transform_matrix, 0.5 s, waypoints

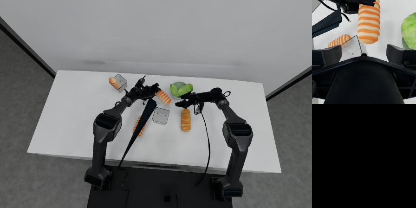R 457 -85 167, 6 82 -57, 77 -40 -49, 85. L 529 61 133, 49 -55 -68, -41 54 -74, 33. Camera 51 44 1047, 39 2 -92, 7 -100 1
right matrix: 0.629 0.775 0.060 0.457 0.413 -0.399 0.819 -0.085 0.658 -0.490 -0.571 0.167; gripper: 0.085
left matrix: -0.770 -0.407 0.491 0.529 -0.637 0.541 -0.550 0.061 -0.042 -0.736 -0.676 0.133; gripper: 0.033

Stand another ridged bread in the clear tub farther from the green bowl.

right matrix: 0.123 0.985 0.120 0.424 0.766 -0.171 0.619 -0.112 0.630 0.015 -0.776 0.141; gripper: 0.096
left matrix: -0.603 -0.338 0.723 0.552 -0.690 0.675 -0.260 0.128 -0.400 -0.656 -0.640 0.156; gripper: 0.023
